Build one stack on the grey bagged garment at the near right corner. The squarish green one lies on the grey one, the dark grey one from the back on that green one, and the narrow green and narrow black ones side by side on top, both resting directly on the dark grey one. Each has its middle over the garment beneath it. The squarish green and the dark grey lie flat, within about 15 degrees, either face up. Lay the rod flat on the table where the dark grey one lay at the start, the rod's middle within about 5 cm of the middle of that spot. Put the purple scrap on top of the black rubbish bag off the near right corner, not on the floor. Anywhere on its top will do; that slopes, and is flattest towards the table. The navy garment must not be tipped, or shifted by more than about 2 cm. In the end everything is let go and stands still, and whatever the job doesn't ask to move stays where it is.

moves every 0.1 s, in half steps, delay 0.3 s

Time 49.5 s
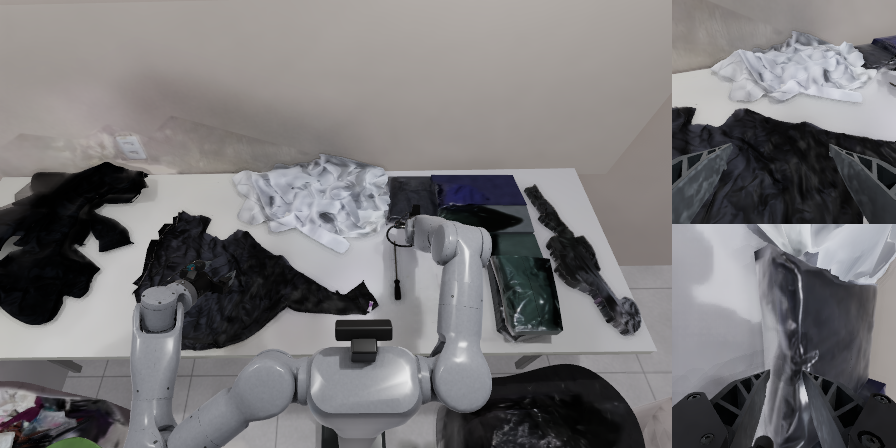C556 R563811458506572569507431572025e567703366 L410767387532557576593498462082e400743263

R498498500500500500484
R498498500500500500484
hold
hold
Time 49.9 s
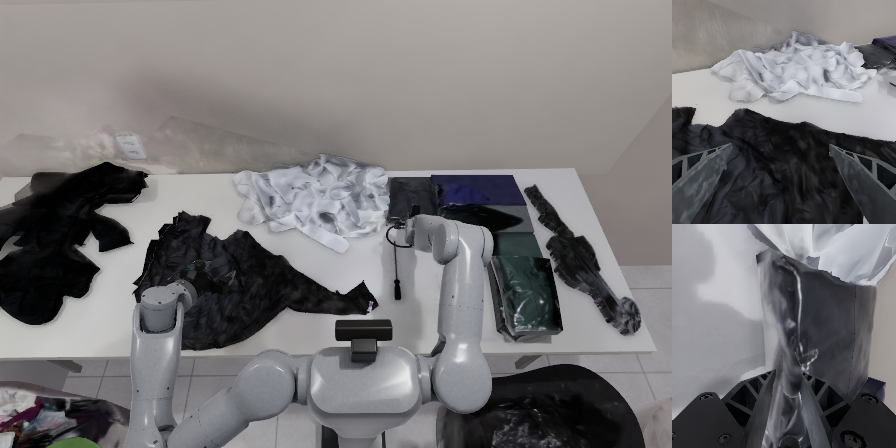C556 R563810456506573568507432573017e567701365 L410767387532557576593498462082e400743263

hold
R498480502e499486496
R497434505e499452482
R495378505e498414464
R496338501e499390443
R496328490e497388432
R501350484e497406432
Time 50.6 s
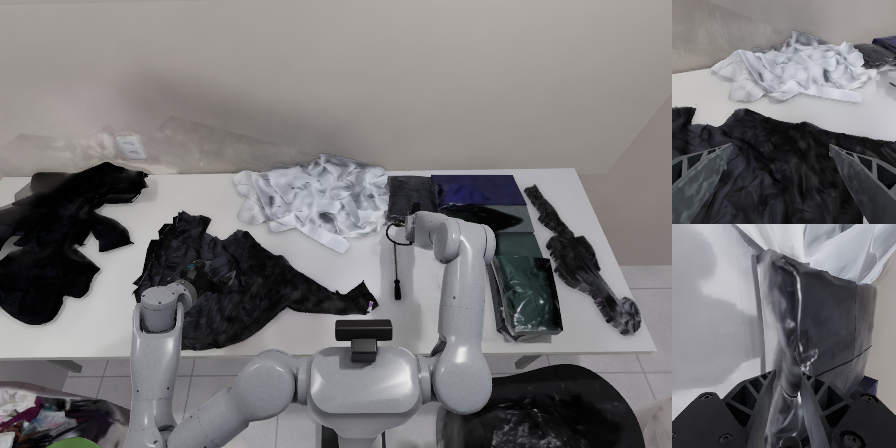C556 R562803456506574566508433574017e567695362 L410767387532557576593498462082e400743263

R502398486e498438450
R503452495e500474476
R506486499
R506498499
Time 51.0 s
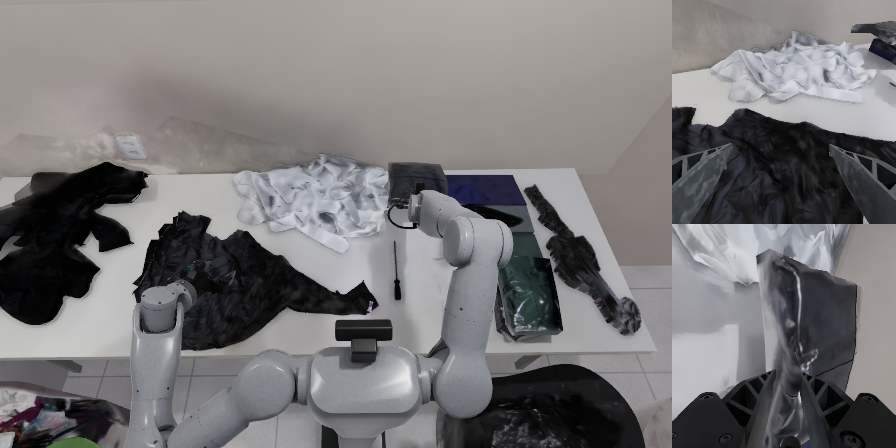C556 R561775453506574567507433573017e566677352 L410767387532557576593498462082e400743263

R504498501
R504498501
R504498501
R504498501
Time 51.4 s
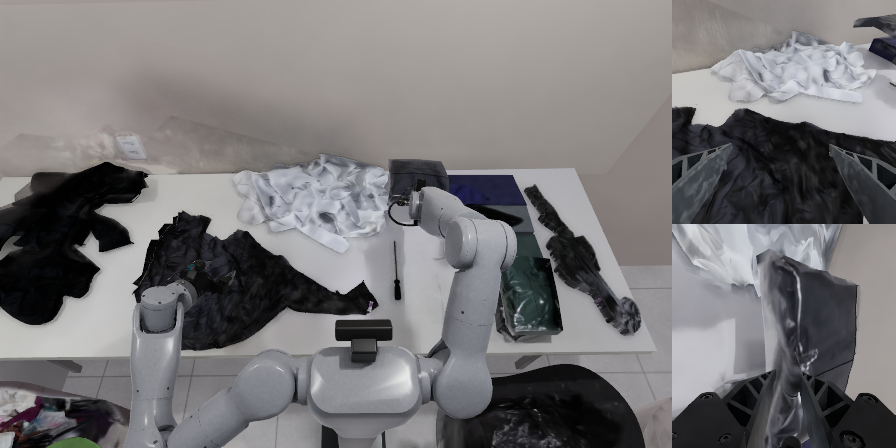C556 R561771452506574568507432573017e566674349 L410767387532557576593498462082e400743263

R502498502
hold
R509498503502500498490e502500500
R531494503505498493490e504498497
R563488502508498489490e507494493
R593484499509496482490e512490488
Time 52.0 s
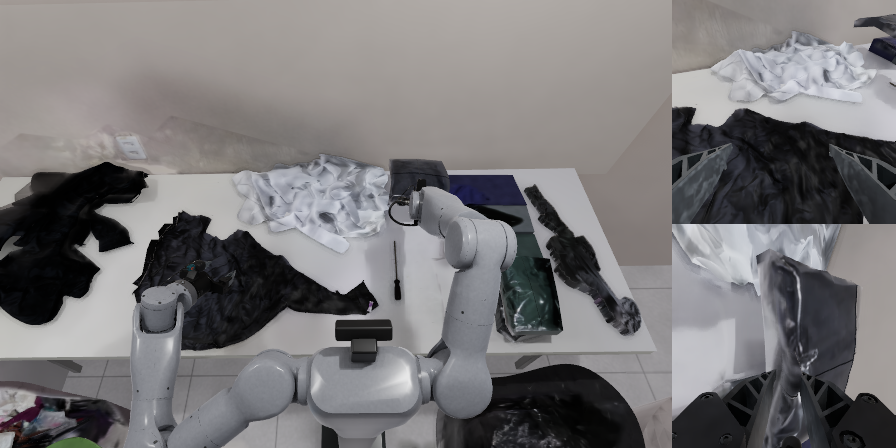C556 R561771452506573568507432573017e566674349 L410767387532557576593498462082e400743263

R618478493511494478490e516488485
R637476482510494476490e519486481
R651474466510494474490e521484478
R656474447508492474490e522484474
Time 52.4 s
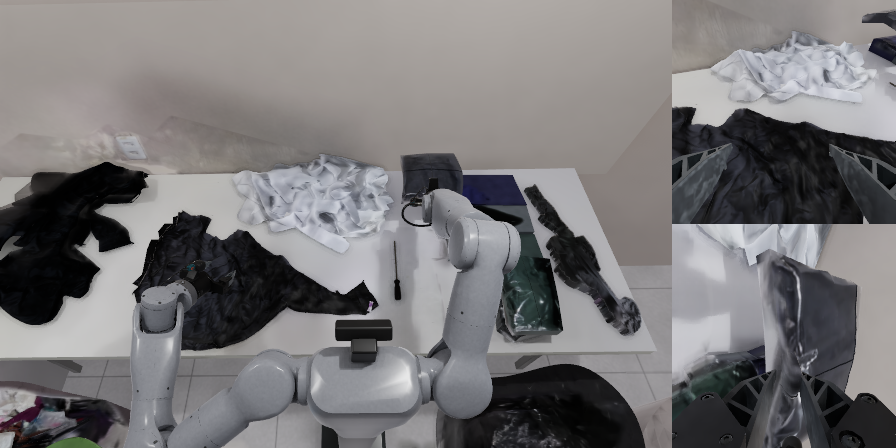C556 R575768453511568573497427569016e568673347 L410767387532557576593498462082e400743263

R658478426504492477490e526482472
R655484404499494482490e528482469
R645490384496496486490e527482465
R632496363493496493490e527482463
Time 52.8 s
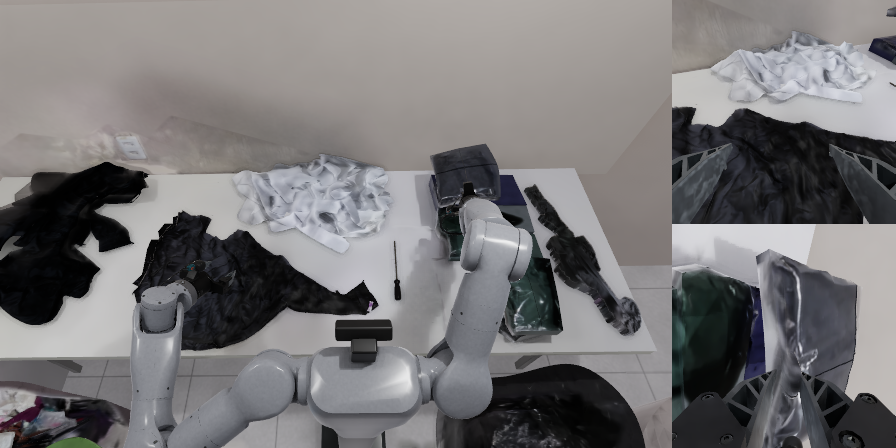C556 R604763446517560578478425562016e572670343 L410767387532557576593498462082e400743263

R617502346490500500490e527484463
R599508334489504506490e526484461
R576512328490506512490e526486461
R555514327491508518490e524488462
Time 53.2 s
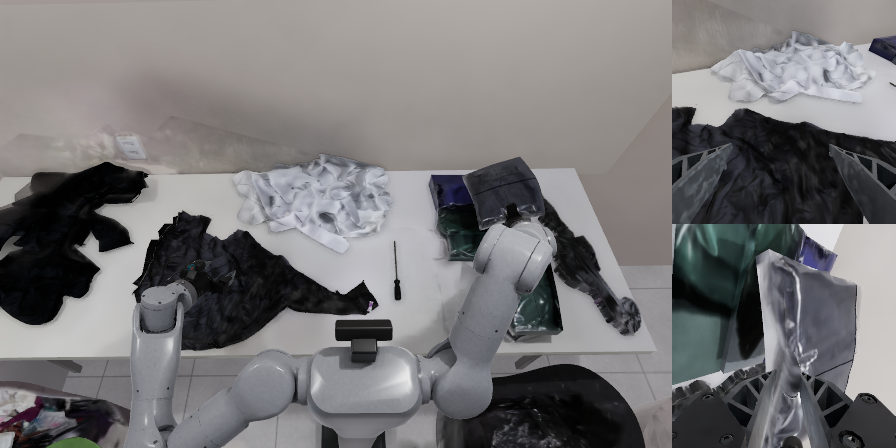C556 R628761426518560578468429563016e577667337 L410767387532557576593498462082e400743263

R536514330491512522490e523490464
R517512341494516525490e519490465
R504510358496516527490e517492467
R495508377498516525490e516494471
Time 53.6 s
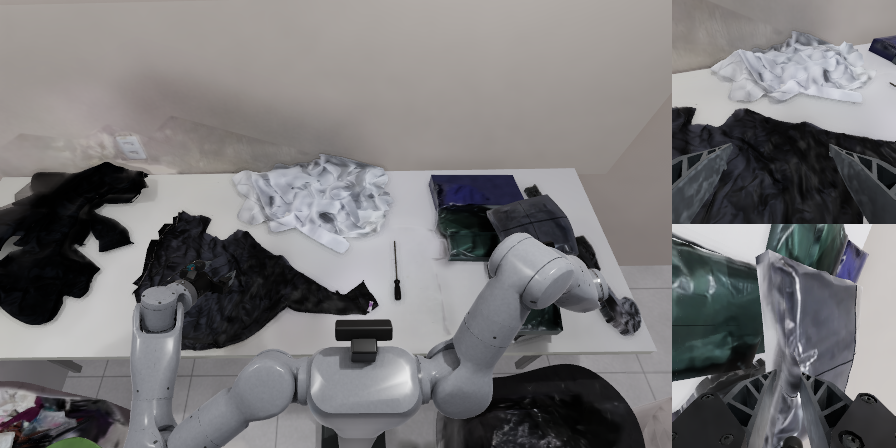C556 R644764388513569572476432569016e582664329 L410767387532557576593498462082e400743263

R490506396500516522490e510494476
R485504419499514518490e507496481
R487502443500512514490e504496485
R491500467501508508490e503498491
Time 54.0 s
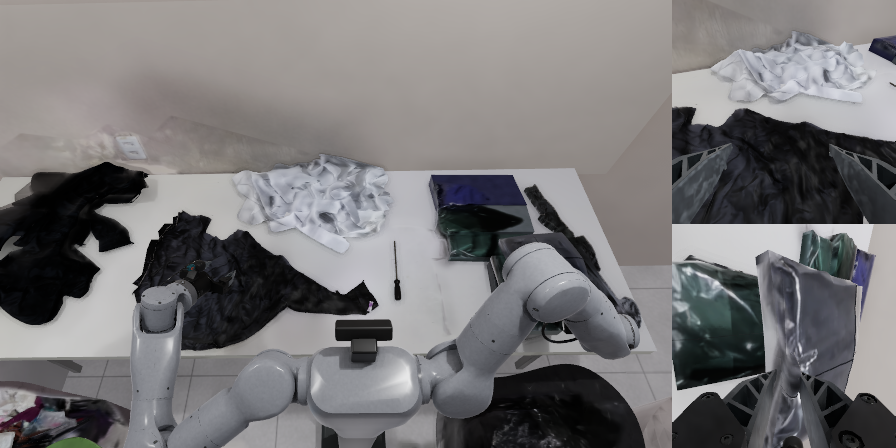C556 R645766363508572568493432573016e585663324 L410767387532557576593498462082e400743263

R496500486e502500498
hold
hold
hold
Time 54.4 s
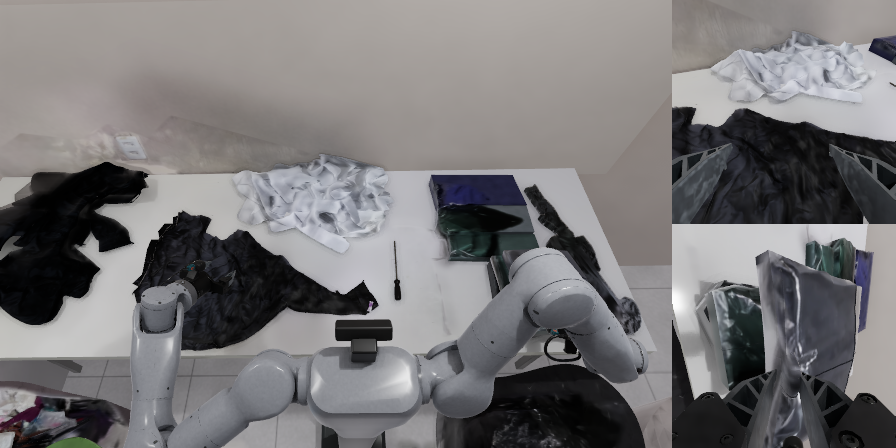C556 R642766351505573568505432573016e587662320 L410767387532557576593498462082e400743263

hold
R496524501e515510508
R487572496e544532519
R472612490e567552526
R469600485499500506490e560548521
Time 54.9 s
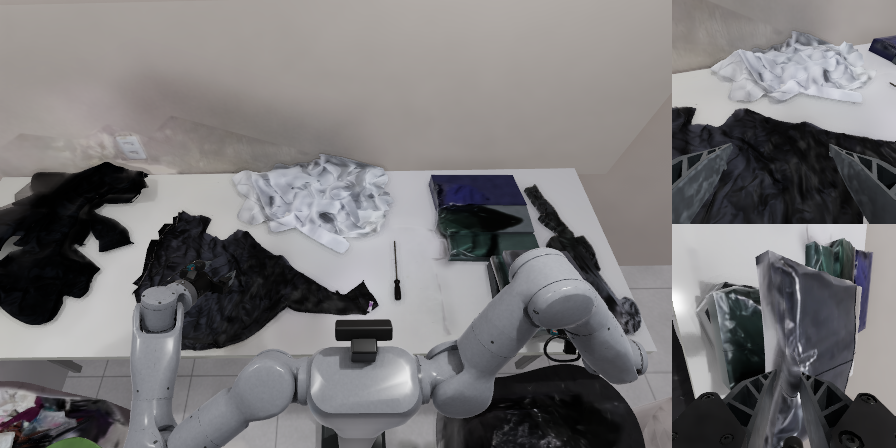C556 R642767350506573568505432573016e588663321 L410767387532557576593498462082e400743263

R480552489499500506490e532526511
R493516495
R496504501
R496504501
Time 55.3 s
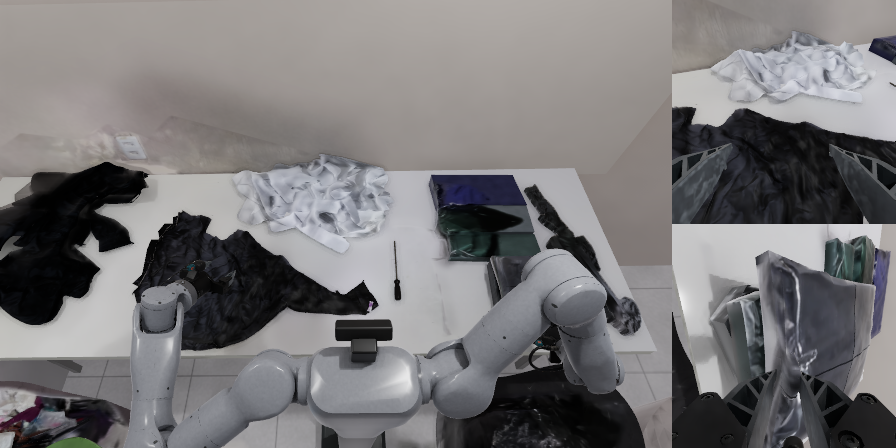C556 R639782349506573568505431573016e596670324 L410767387532557576593498462082e400743263

R498504502
R498502502
hold
hold
R498500500500500500535
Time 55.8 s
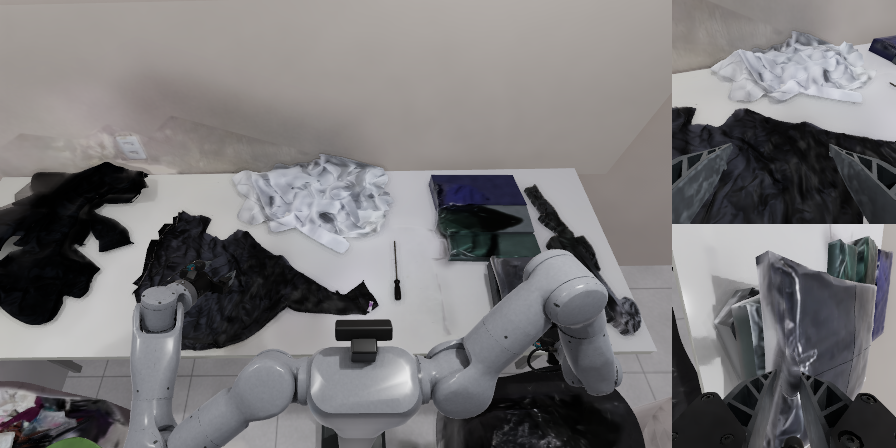C556 R639783349505573568506432573016e597671325 L410767387532557576593498462082e400743263

R500500500500500500535
R500500500500500500528
R500500500500500500509
hold
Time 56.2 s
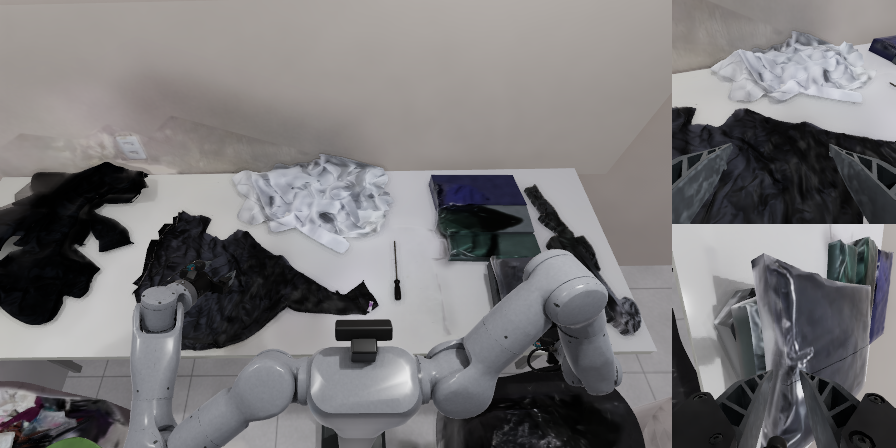C556 R638783349505573568506432573032e598671325 L410767387532557576593498462082e400743263

hold
hold
hold
R499492492
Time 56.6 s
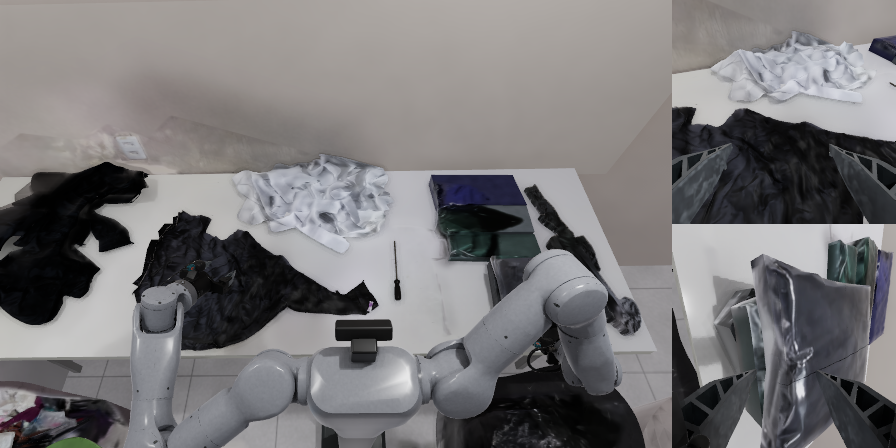C556 R638783349505573568506432573050e597671325 L410767387532557576593498462082e400743263

R499482484
R501482482
R500478490
R499472496
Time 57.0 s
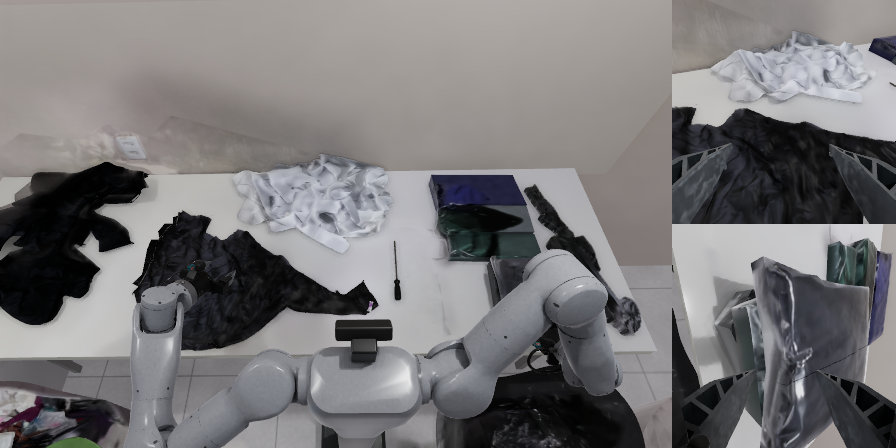C556 R638783348505573568506432573050e597670325 L410767387532557576593498462082e400743263

R502468498
R502468498
R502468500
R502472500
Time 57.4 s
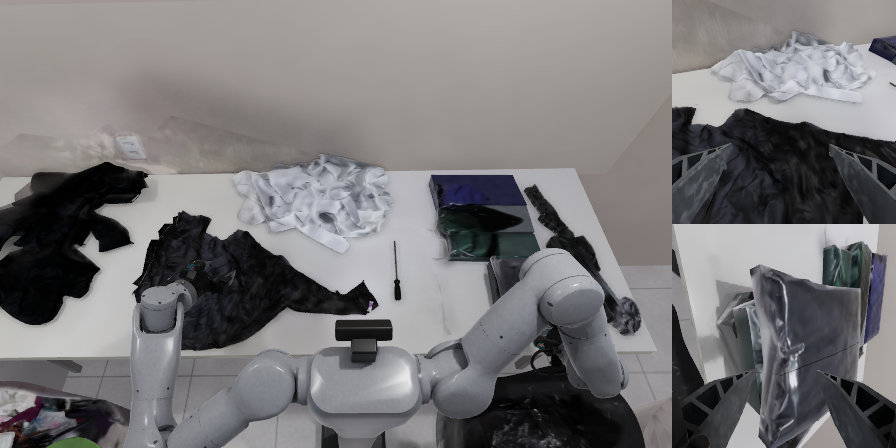C556 R638779346505573568506432573050e595668324 L410767387532557576593498462082e400743263

R502484498
R502494498
hold
hold
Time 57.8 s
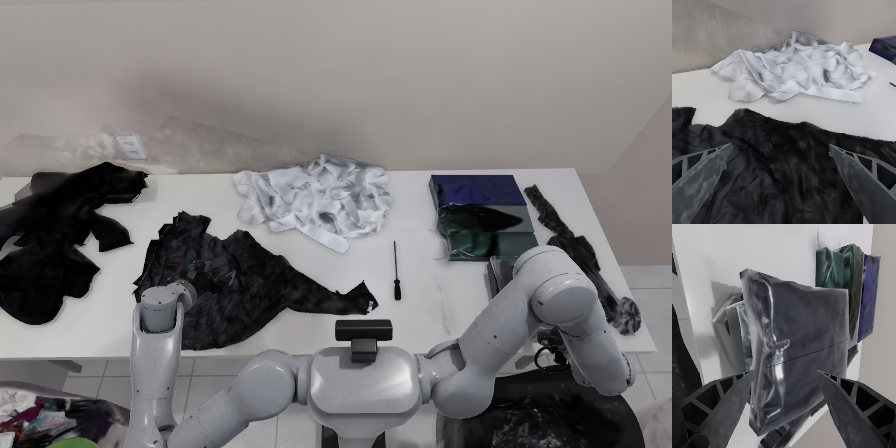C556 R638773346505573568506432573050e590665324 L410767387532557576593498462082e400743263

R500498502e496500503
R504498514502500498500e497500505
R511496529505500493500e497502509
R515494546509498491500e498506512
R518492560511498490500e501508516
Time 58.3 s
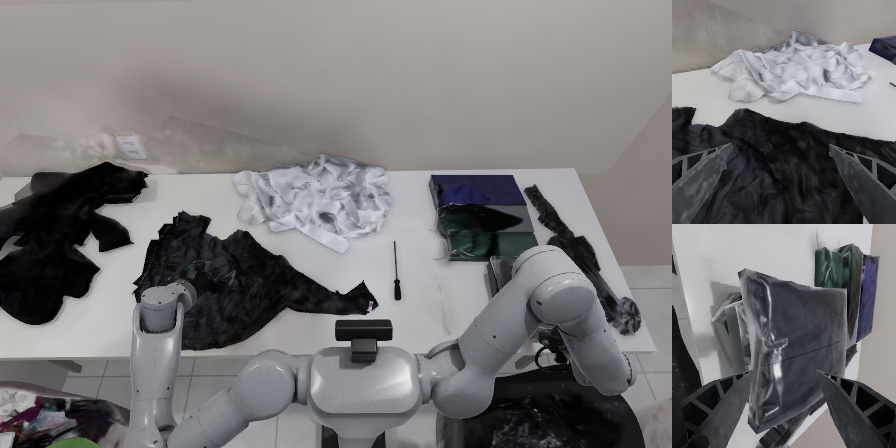C556 R638772347505573569506431572050e590665324 L410767387532557576593498462082e400743263

R518492576514498488500e501510518
R516490589516498487500e501512522
R514488599518498487500e502514524
R511486608520498487500e502516526
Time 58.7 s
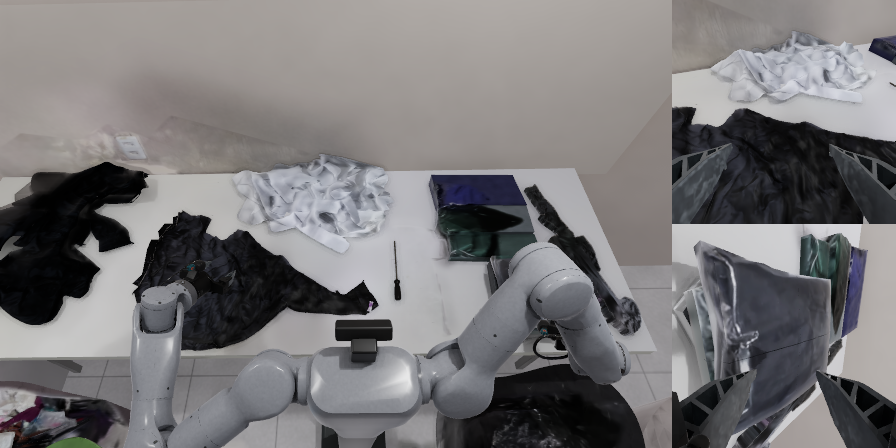C556 R642770357510567574501426567050e589666326 L410767387532557576593498462082e400743263

R506484614524500488500e502518528
R501484617527502490500e503520530
R495484620527504492500e501522532
R489484621527508494500e499522533
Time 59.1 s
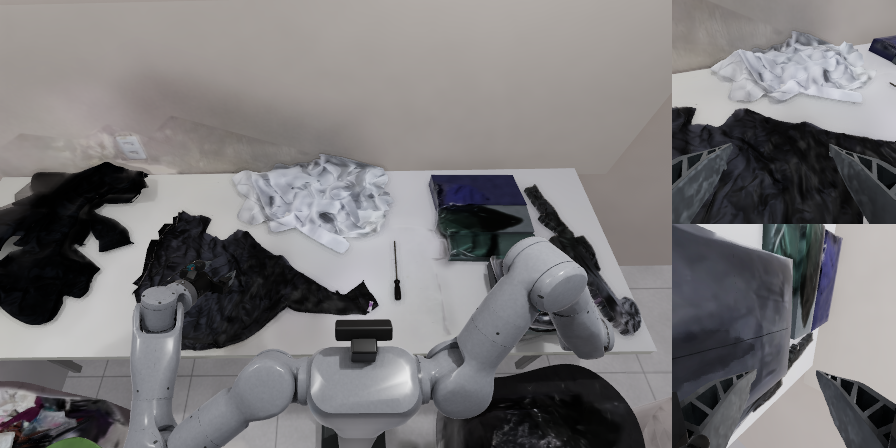C556 R646766378516554583493417555050e589669331 L410767387532557576593498462082e400743263

R482486618528510498500e499524533
R475488611529512502500e499526533
R472492604527516504500e499528533
R469498596526518508500e499528531
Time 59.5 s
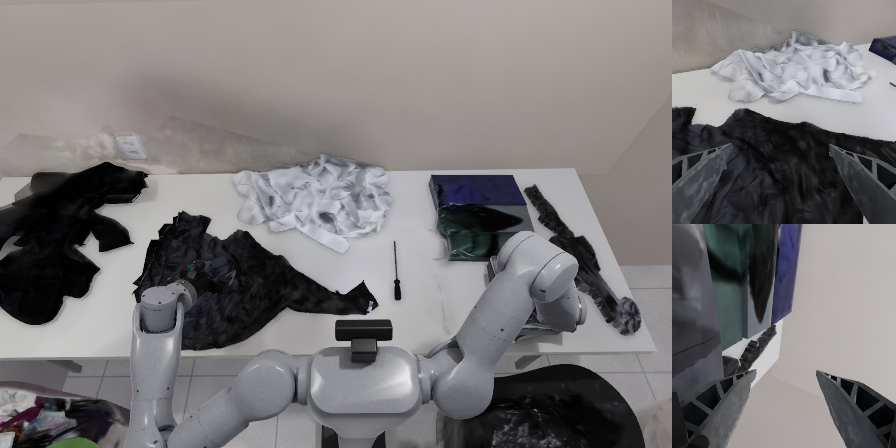C556 R646762399523537590490409540050e589672336 L410767387532557576593498462082e400743263

R465504587524522512500e499530531
R465512572521524517500e498530529
R459522563517526520500e498530529
R460532551514528524500e498530527
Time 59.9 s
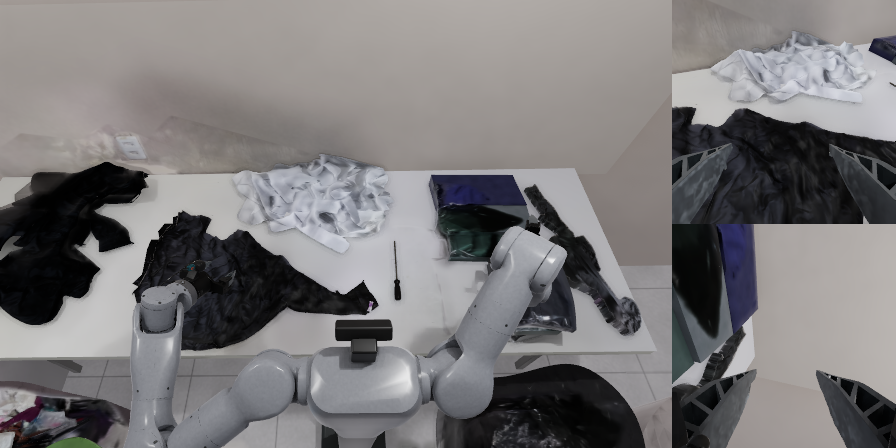C556 R641759422537517592497402519050e589678343 L410767387532557576593498462082e400743263

R454542540510528527500e498530525
R452550528505528530500e498530525
R447556521501528532500e498530523
R443562511499528533500e497530521
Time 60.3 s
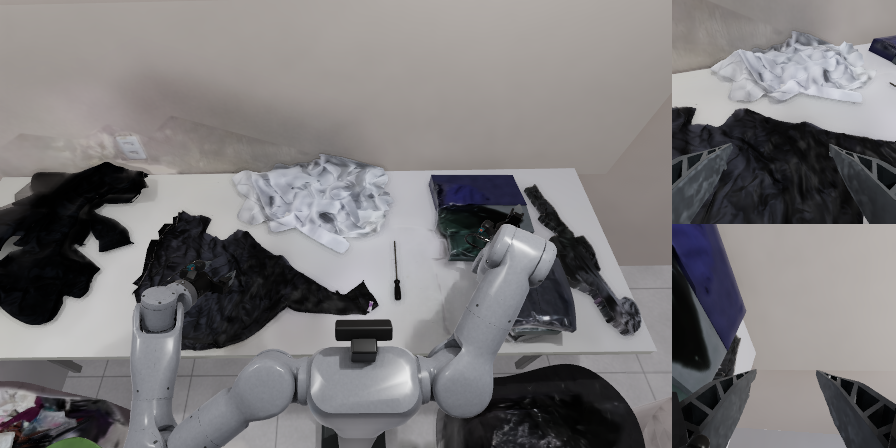C556 R636762433551512585512401507050e588683348 L410767387532557576593498462082e400743263

R438566504495528533500e497530521
R435568496491526534500e499528518
R430566493491524534500e498526514
R429564487489520534500e498524514
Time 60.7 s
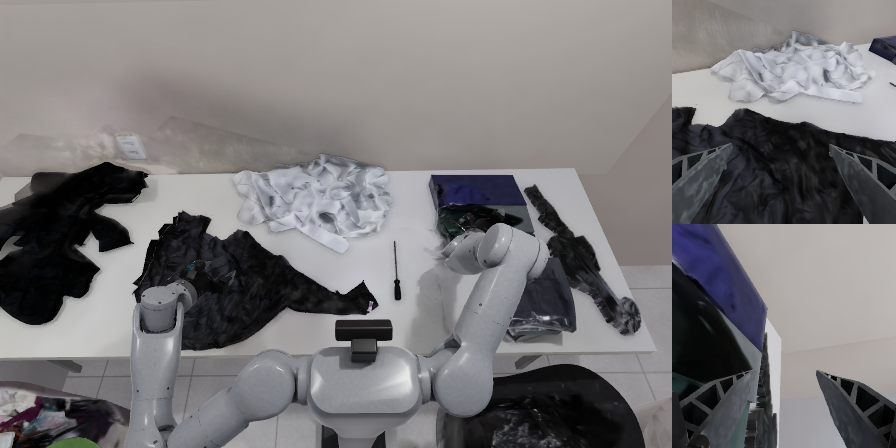C556 R626772437565522573533406500050e587688352 L410767387532557576593498462082e400743263

R429558485489518532500e500520512
R433550484488516528500e500520510
R437544484488514526500e499518508
R445538484489510522500e501514506
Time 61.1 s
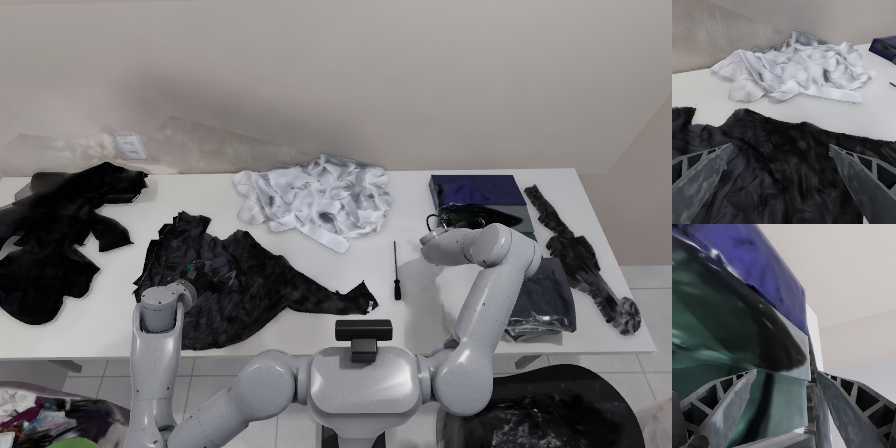C556 R611786434569546557557418498050e587693356 L410767387532557576593498462082e400743263

R456528489493508517500e501512506
R468522489494506513500e501510504
R481512495495504509500e500506502
R493506497e500502500
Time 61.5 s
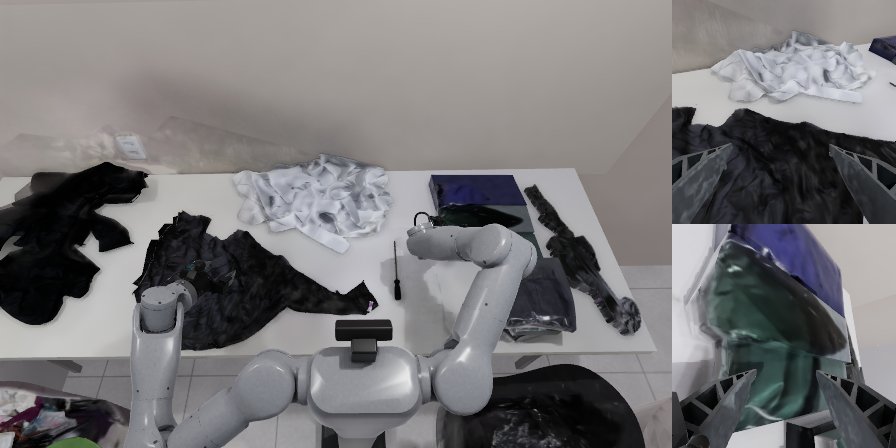C556 R599794431564561547570428498050e587696357 L410767387532557576593498462082e400743263

hold
hold
hold
hold
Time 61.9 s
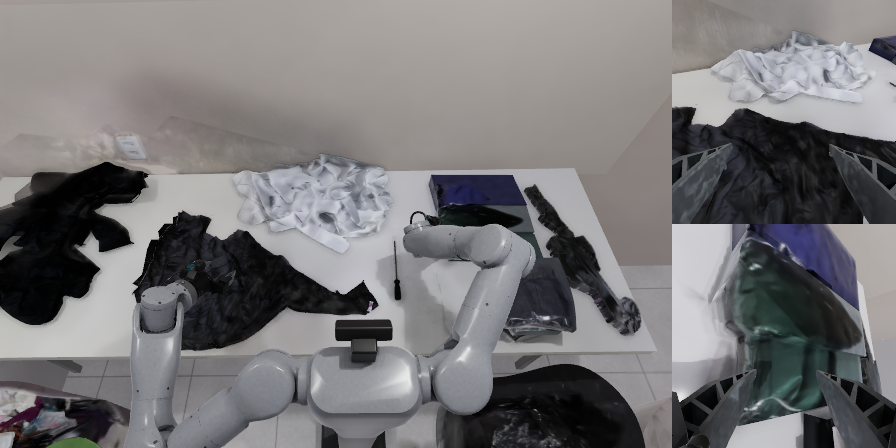C556 R596796430562565544573432498050e586697358 L410767387532557576593498462082e400743263

R499532496e476508514
R499580496e433524537
R500588498e419532541
R498546502499496494500e449522524
R497510505
hold
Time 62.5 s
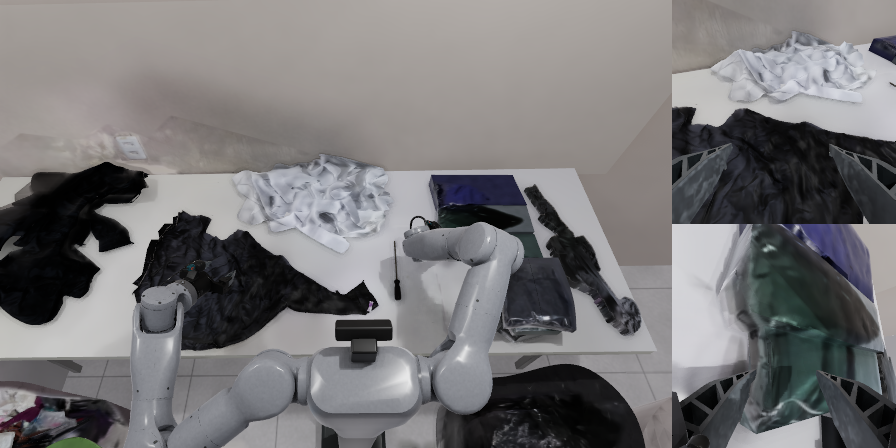C556 R596806430561566543575433497050e581699361 L410767387532557576593498462082e400743263

hold
hold
R502504500
R502506500
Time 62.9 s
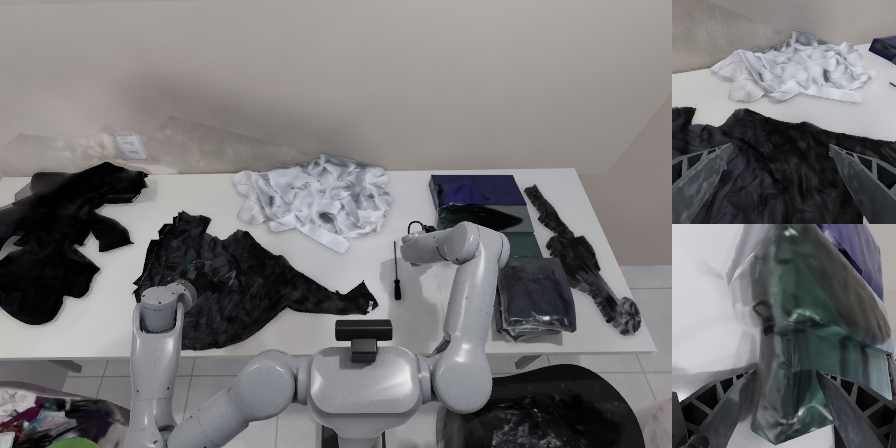C556 R595809430562565544573432498050e575702363 L410767387532557576593498462082e400743263

R502506500500498498500
R500504500500498498460
R500502500500498500460
R496504499498500502462
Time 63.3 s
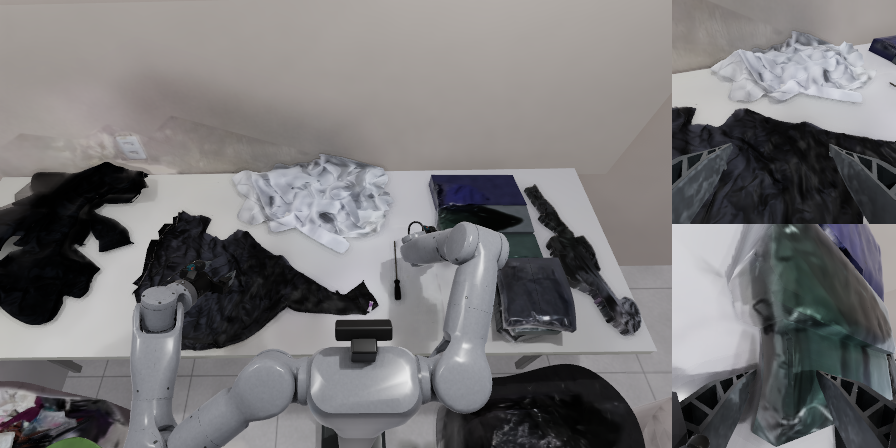C556 R595810430562565544573432498050e575702364 L410767387532557576593498462082e400743263

R497506494498500502473
R499508494498500500479
R499508492496500501483
R499508492496500501483
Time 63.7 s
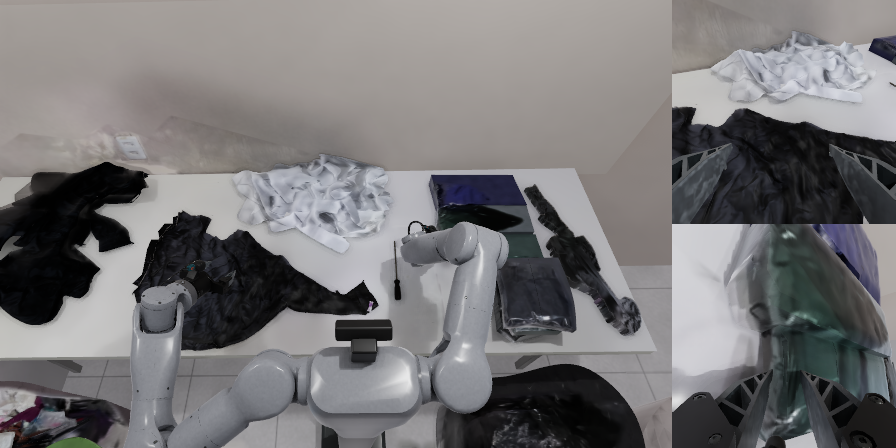C556 R596809431562564545572431498022e575702364 L410767387532557576593498462082e400743263

R497508494498500500483
R498496490
R498484488
R498486490
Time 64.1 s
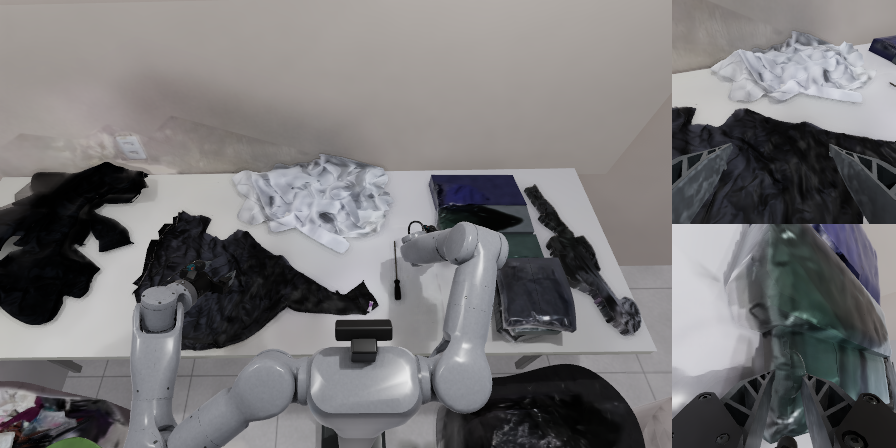C556 R596809431563564545572431498018e575702364 L410767387532557576593498462082e400743263

R502490500
R502494502
R502494502
R502494502
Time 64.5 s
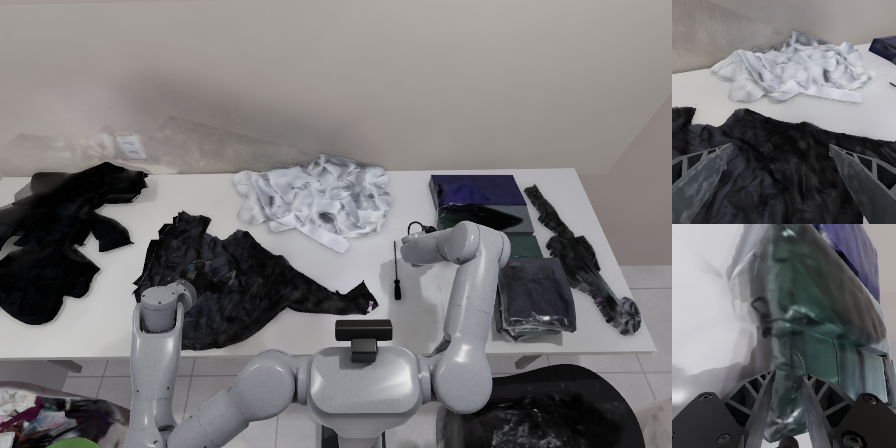C556 R595808429562565544573431499018e575700363 L410767387532557576593498462082e400743263

R502496502
hold
R503486504e503492495
R506450509500502498490e506472487
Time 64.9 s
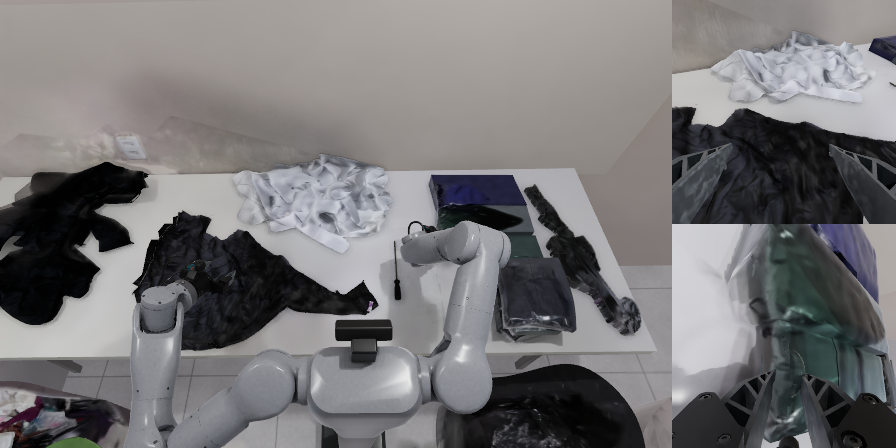C556 R595808429562565544573431499018e575700363 L410767387532557576593498462082e400743263

R508402515499504494490e510446474
R505354519503504491490e511424458
R503320518504504489490e515410443
R502298510504502489490e517404428
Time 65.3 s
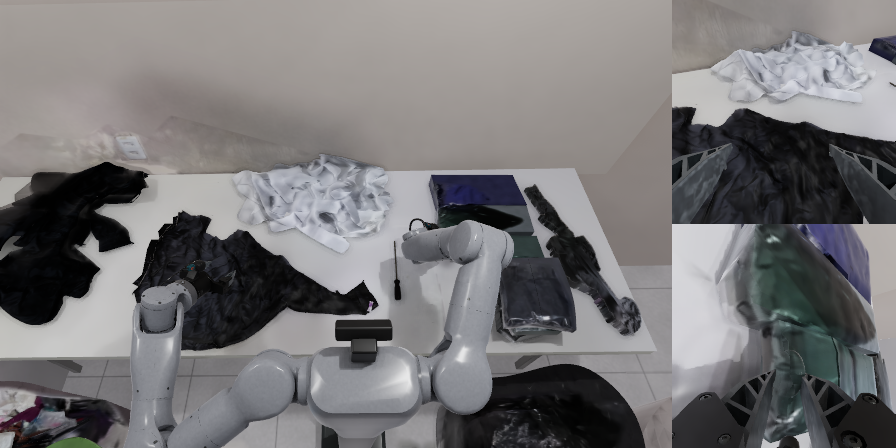C556 R596804429563565543572430499017e576698362 L410767387532557576593498462082e400743263

R500288498504500489490e519406416
R498288486504498489490e518414408
R496304476504496489490e518428408
R496330472506494489490e515444415
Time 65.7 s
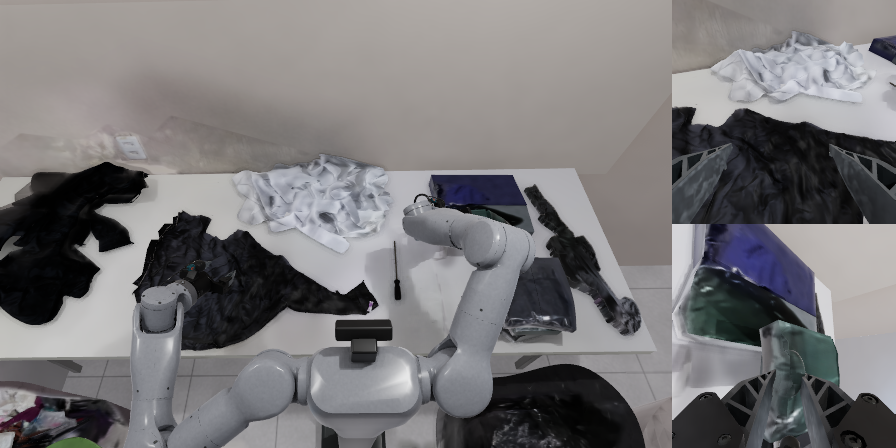C556 R598768430570559540565424498017e579680350 L410767387532557576593498462082e400743263

R496370474505494491490e511460431
R495418483503496495490e507476456
R497462494e503490481
R496488501
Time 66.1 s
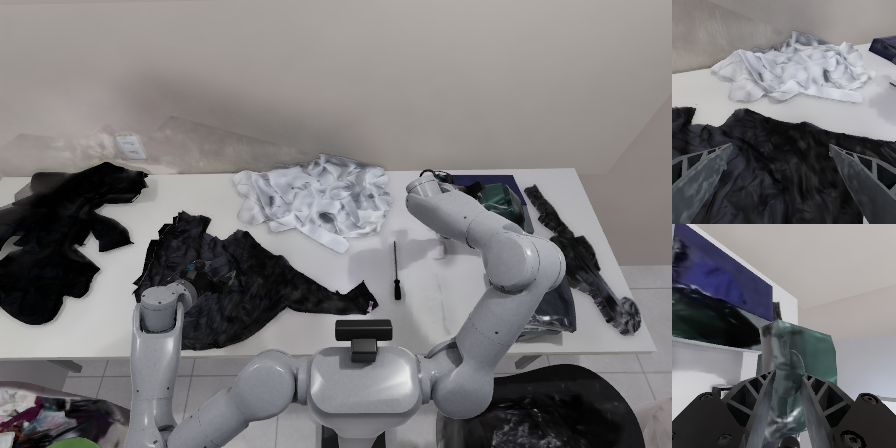C556 R598733425574553542559419499017e582667334 L410767387532557576593498462082e400743263

R496496503
R496498503
R496496503
R496496503
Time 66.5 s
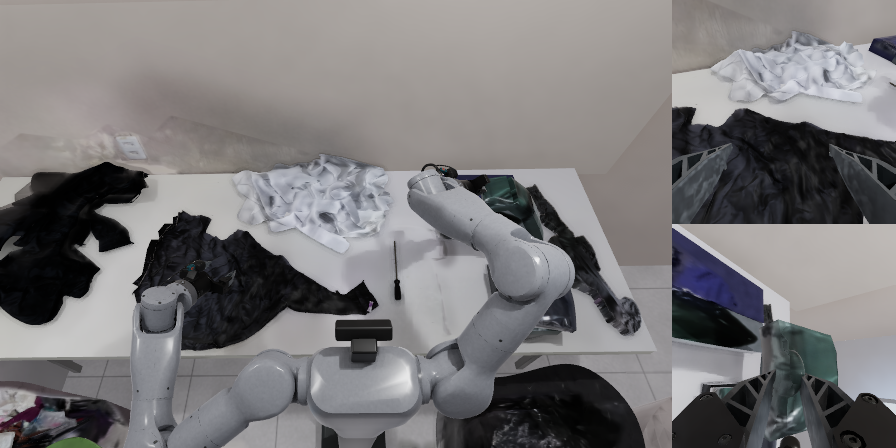C556 R598726423574552543558418499017e583664329 L410767387532557576593498462082e400743263

R498498502
R506494497502500498490e499496494
R528484485503500493490e500488476
R561472466505502491490e502478451
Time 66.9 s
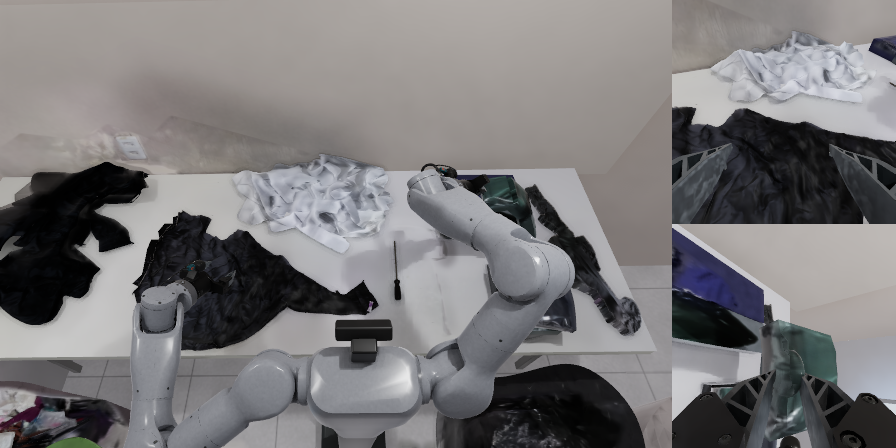C556 R598726423574552543558418499017e583664329 L410767387532557576593498462082e400743263

R590462445506504489490e504472426
R609458424504506489490e505470406
R616466402503508491490e505474394
R614480389502510498490e506482386
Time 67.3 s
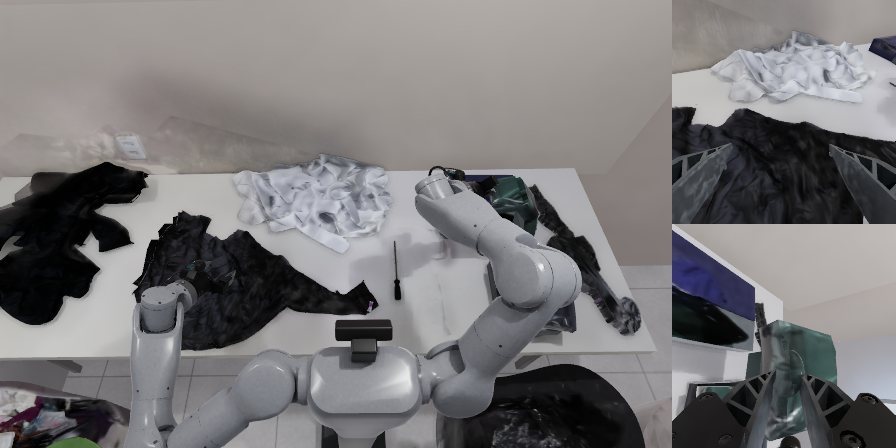C556 R606723419576548544554416497017e583662322 L410767387532557576593498462082e400743263

R600500381501508504490e506492384
R582516382499506508490e505500390
R560526393498506511490e505506404
R539528417498504511490e503510429
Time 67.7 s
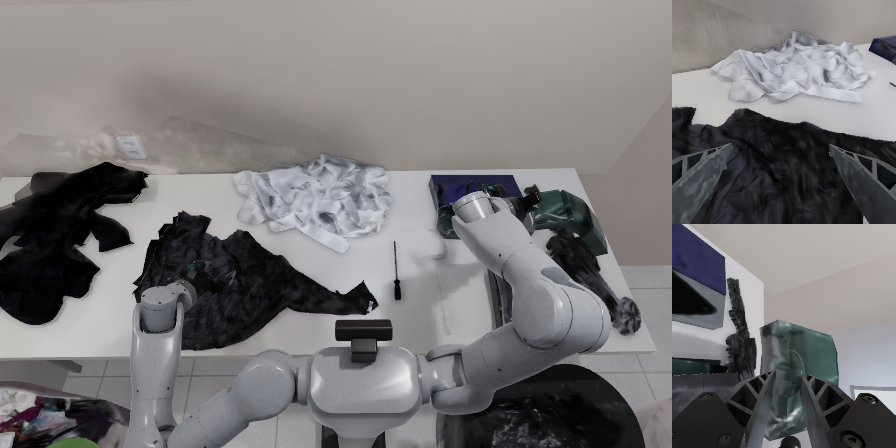C556 R627719401579545541551414495017e584658303 L410767387532557576593498462082e400743263

R520518450499502506490e501508455
R509506478e501504482
R503500495
hold
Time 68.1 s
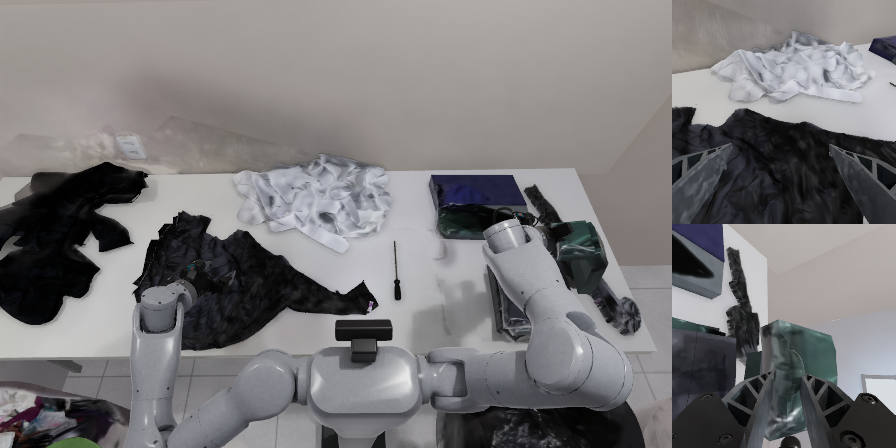C556 R638724383577550539556417495017e585658287 L410767387532557576593498462082e400743263

hold
hold
R497506505e499498506
R481524519501498504490e492492526
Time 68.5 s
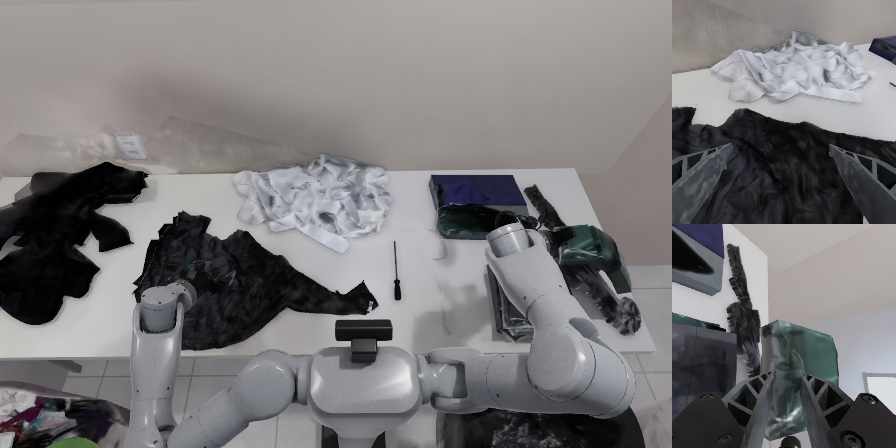C556 R639724381577551538557418495017e585659285 L410767387532557576593498462082e400743263

R460550539501494508490e482486553
R445572551502492510490e474482579
R434596553500492510490e468486602
R424616546498496512490e464494619
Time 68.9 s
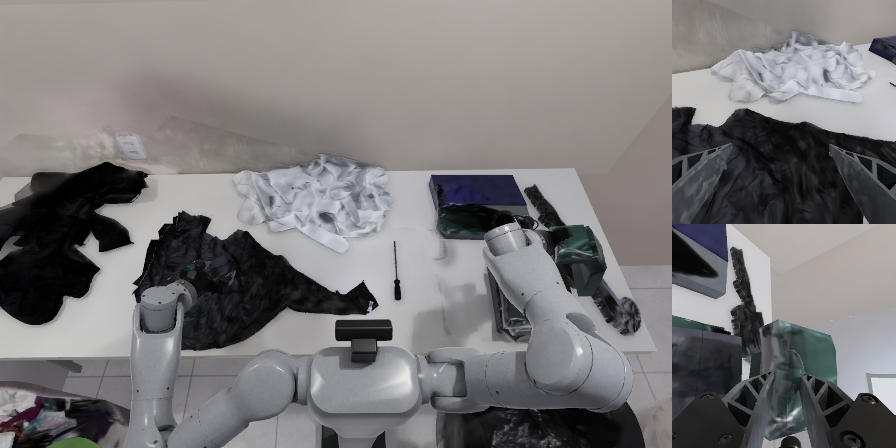C556 R637726382576552539558419494017e585658287 L410767387532557576593498462082e400743263

R422630535496498513490e461504626
R426632520494500513490e461516624
R434628502494504511490e463526613
R446614490493504509490e469530598
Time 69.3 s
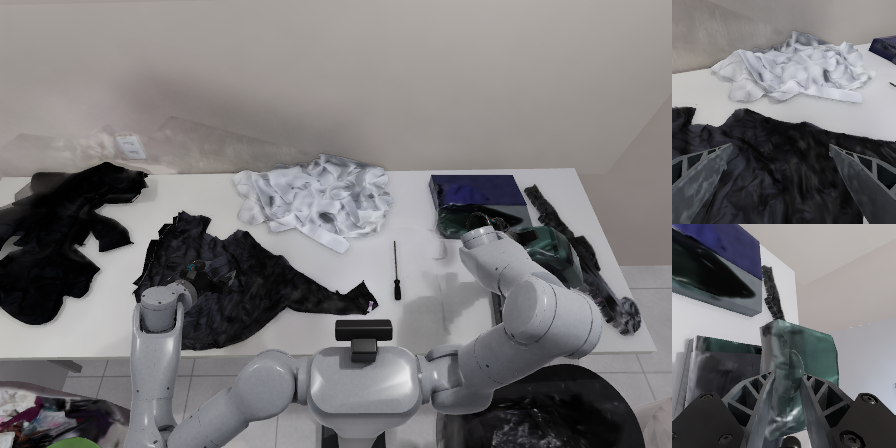C556 R623746394569558544567426493017e579656307 L410767387532557576593498462082e400743263

R459592484493504507490e475528575
R475558486494504503490e483520547
R489526492e491510522
R495508497
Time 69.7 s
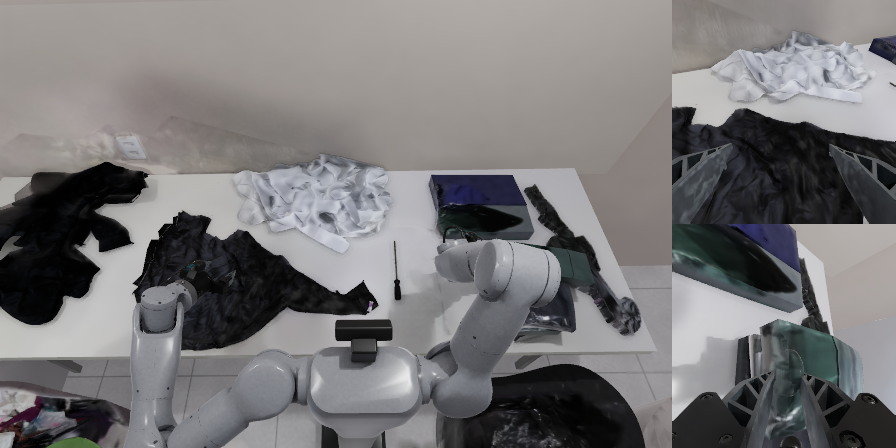C556 R611769395565564541572431492017e573660327 L410767387532557576593498462082e400743263

R498504498
R498504498
hold
hold
